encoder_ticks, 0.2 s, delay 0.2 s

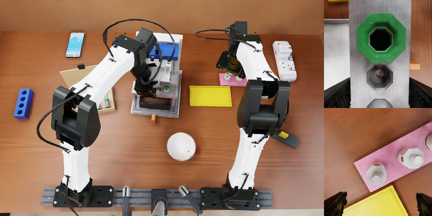R joints -1 127 106 -56 9 26, 485 -294 96, 24 -16 -96, -48 -87 2, 67. L joints -27 120 107 -70 19 68, 365 15 148, -3 -33 -94, -100 9 1, 50. Camera -44 -21 886, 41 1 -91, 1 -100 0
2037,3492,3259,1415,2146,2340,67,1745,3413,3263,1251,2262,2822,50

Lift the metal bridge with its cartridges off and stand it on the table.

2073,3274,3144,1361,1990,2126,68,1802,3217,3295,1233,2321,2805,7
